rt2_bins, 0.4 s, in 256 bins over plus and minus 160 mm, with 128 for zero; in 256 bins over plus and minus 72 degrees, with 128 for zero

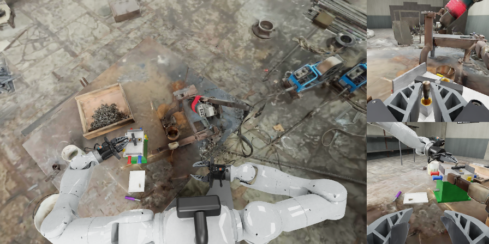R 232 -20 200, 16 96 -25, 99 -16 0, 42. L 426 334 183, 57 -79 -23, -81 -59 0, 9. Camera 51 39 1213, 41 -2 -91, -5 -100 -1

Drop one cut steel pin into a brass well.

0 128 128 128 128 128 128 120 127 128 123 128 128 128 255
